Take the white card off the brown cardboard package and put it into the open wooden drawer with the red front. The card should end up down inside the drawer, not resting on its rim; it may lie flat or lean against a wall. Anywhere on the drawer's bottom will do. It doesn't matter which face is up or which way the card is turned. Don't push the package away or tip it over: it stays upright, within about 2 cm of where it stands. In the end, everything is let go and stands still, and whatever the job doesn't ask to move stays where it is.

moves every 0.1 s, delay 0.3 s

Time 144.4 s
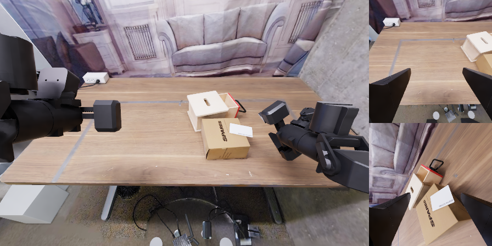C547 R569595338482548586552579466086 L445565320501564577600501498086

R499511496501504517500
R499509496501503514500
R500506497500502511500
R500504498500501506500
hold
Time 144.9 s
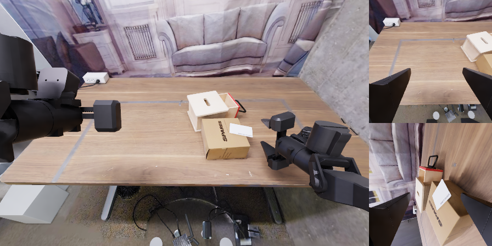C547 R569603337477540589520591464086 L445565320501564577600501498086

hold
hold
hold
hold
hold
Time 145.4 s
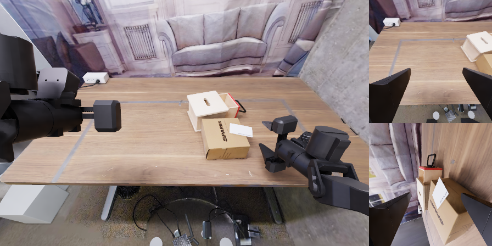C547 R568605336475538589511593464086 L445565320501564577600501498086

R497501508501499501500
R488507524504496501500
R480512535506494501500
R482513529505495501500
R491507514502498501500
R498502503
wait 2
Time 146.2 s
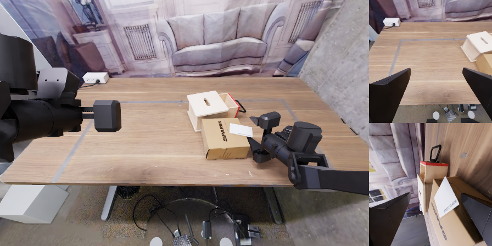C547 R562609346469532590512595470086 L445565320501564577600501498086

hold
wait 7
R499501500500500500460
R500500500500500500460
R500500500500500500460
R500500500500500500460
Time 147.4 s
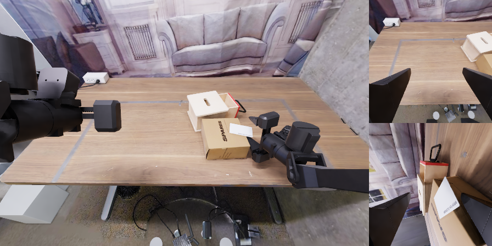C547 R562609347468532589511595471079 L445565320501564577600501498086

R500500500500500500471
R500500500500500500484
hold
hold
hold
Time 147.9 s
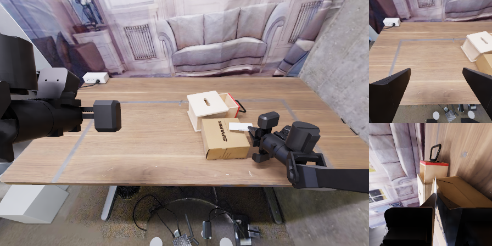C547 R562609347468532589511595471001 L445565320501564577600501498086

R500494500
R500488500500501500500
R500484501
R499489501
R500489501499501500500
R500487501
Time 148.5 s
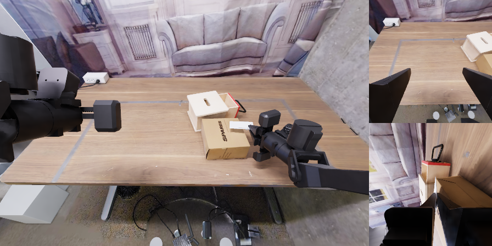C547 R562607347469532590511595470001 L445565320501564577600501498086

R500484501
R500488501501501500500
R500488501
R500487502500501501500
R501484503
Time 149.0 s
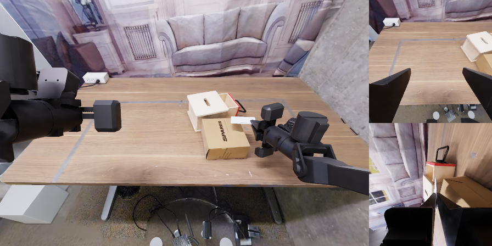C547 R562601348470532590511595469001 L445565320501564577600501498086

R500489502500501500500
R500495501
hold
hold
hold
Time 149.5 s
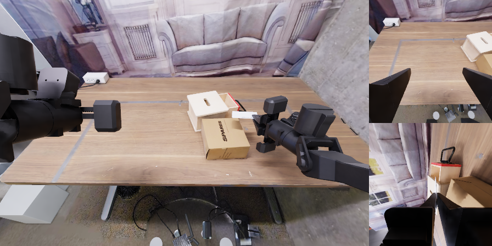C547 R562595348471532590510595470001 L445565320501564577600501498086

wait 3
R499500501
R499498505500499497500
R500497511500498494500
R500496517500497491500
R500495521500496488500
R499494525500495485500
R499493529500494484500
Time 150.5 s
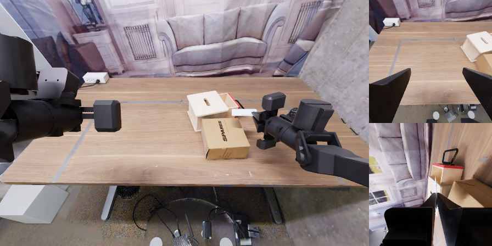C547 R562594351472533590514594470001 L445565320501564577600501498086

R498494531501493482500
R497494532501492481500
R497495532501492480500
R498495532500491479500
R497496531501490478500
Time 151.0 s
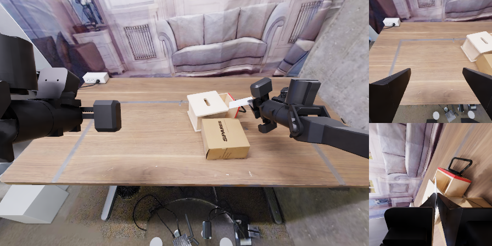C547 R561591366471540587543587474001 L445565320501564577600501498086

R495497529501489478500
R495497527501489479500
R496498524501489480500
R496500521501489480500
R496502518501489481500
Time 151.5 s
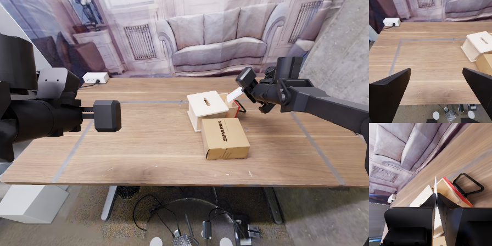C547 R559588381471549582575565487001 L445565320501564577600501498086

R496502516501489482500
R497502513501490484500
R497503510500491486500
R497503507500493489500
R498503505500494491500
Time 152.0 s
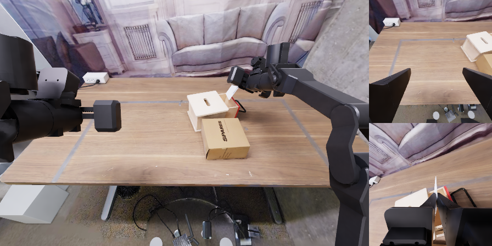C547 R557588391472557577592538506001 L445565320501564577600501498086

R499503504500495493500
R499503503500497496500
R499502501
R500502500
hold
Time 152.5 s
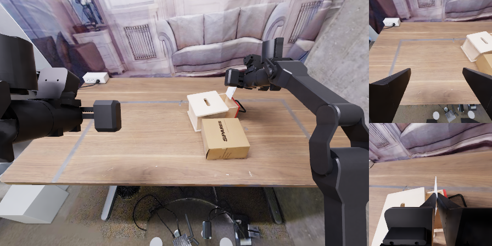C547 R555589394472561574596523517001 L445565320501564577600501498086

hold
hold
R494524503497497497500
R484569505492492493500
R481583503491490492500
R489552500494494496500
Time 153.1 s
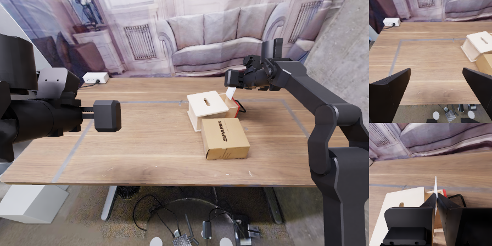C547 R555590394472561574596522518001 L445565320501564577600501498086

R498512500
R501496501
hold
hold
hold
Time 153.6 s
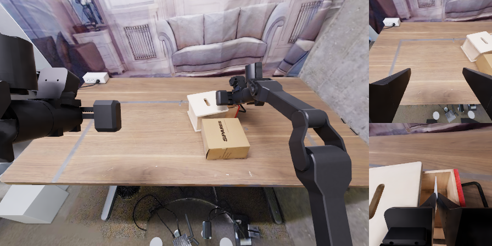C547 R550613394470570565595517526001 L445565320501564577600501498086

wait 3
R501500500500500500514
R500499500500500500512
R500500500500500500510
R500499500500500500495
hold
hold
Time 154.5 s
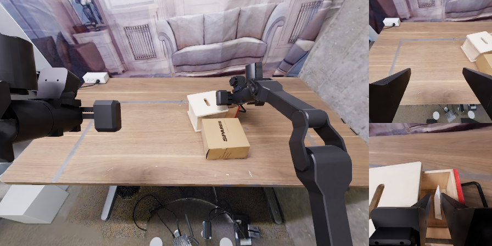C547 R550613394470570565595517526013 L445565320501564577600501498086

hold
hold
R501495497
R503491494
R503489491
R503494494
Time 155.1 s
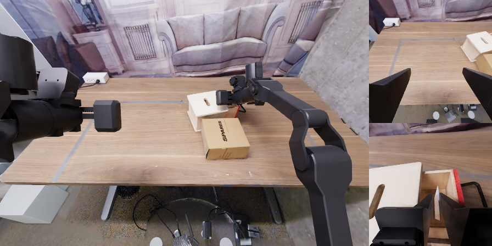C547 R550613394470570565595517526012 L445565320501564577600501498086

R502492496
R502489496
R502486495
R501490496501500500500
R501490497
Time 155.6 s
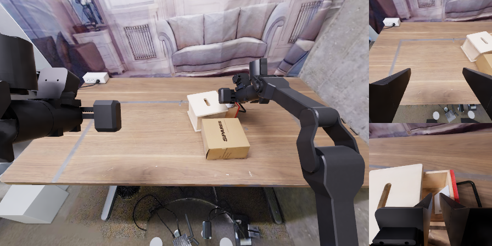C547 R551608392470570565595517526012 L445565320501564577600501498086

R501489498501500500500
R502486498
R501490498
R500490499501499500540
R500487499502499500540
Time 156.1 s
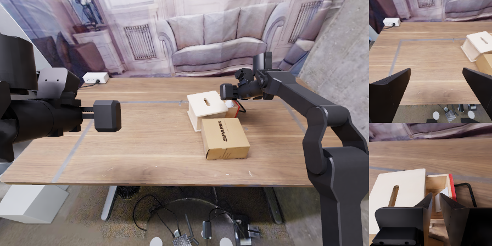C547 R551603390470569566595517526012 L445565320501564577600501498086

R500484499502500500540
R501490499501500500539
R500496499500500500524
R500500500500500500508
hold
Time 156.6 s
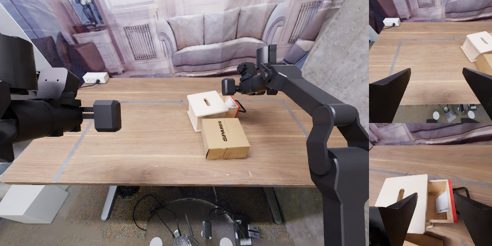C547 R552596390469567567595517527062 L445565320501564577600501498086

hold
hold
hold
hold
hold
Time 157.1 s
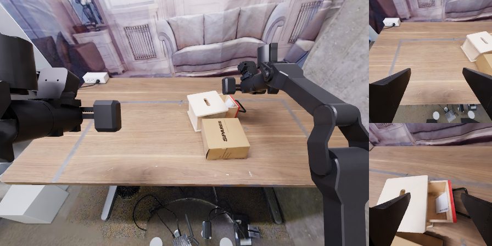C547 R552595390469567567595517527086 L445565320501564577600501498086

hold
hold
hold
hold
hold
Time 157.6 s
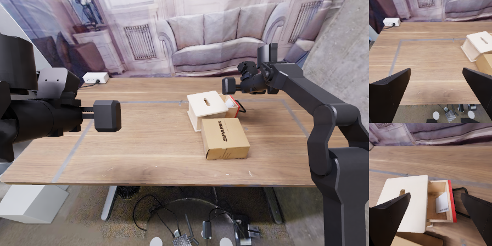C547 R552595390469567567595517527086 L445565320501564577600501498086

hold
hold
hold
hold
hold
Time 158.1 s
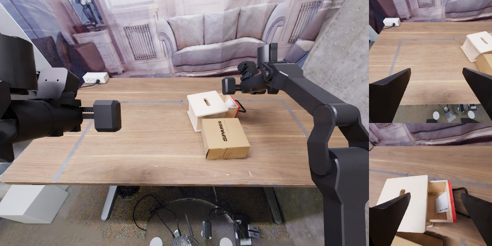C547 R552595390469567567595517527086 L445565320501564577600501498086

done
